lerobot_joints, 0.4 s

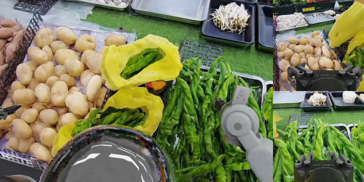R joints -34 43 -12 118 106 -39 74, 543 -214 166, 66 -1 -75, -4 -100 -1, 44. L joints 142 -52 -113 -121 -52 36 52, 301 465 291, 74 -30 -60, -38 -93 0, 102. Camera -35 -39 1069, 51 14 -85, 26 -96 0
{"right_j1.pos": -34.4, "right_j2.pos": 43.0, "right_j3.pos": -12.1, "right_j4.pos": 117.8, "right_j5.pos": 105.7, "right_j6.pos": -38.9, "right_j7.pos": 73.9, "right_grip.pos": 44, "left_j1.pos": 142.1, "left_j2.pos": -52.0, "left_j3.pos": -112.7, "left_j4.pos": -121.1, "left_j5.pos": -51.6, "left_j6.pos": 35.7, "left_j7.pos": 51.7, "left_grip.pos": 100}

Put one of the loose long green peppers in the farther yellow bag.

{"right_j1.pos": -27.4, "right_j2.pos": 44.0, "right_j3.pos": -18.6, "right_j4.pos": 113.4, "right_j5.pos": 110.3, "right_j6.pos": -36.2, "right_j7.pos": 76.1, "right_grip.pos": 43, "left_j1.pos": 142.1, "left_j2.pos": -52.0, "left_j3.pos": -112.7, "left_j4.pos": -121.1, "left_j5.pos": -51.6, "left_j6.pos": 35.7, "left_j7.pos": 51.7, "left_grip.pos": 100}
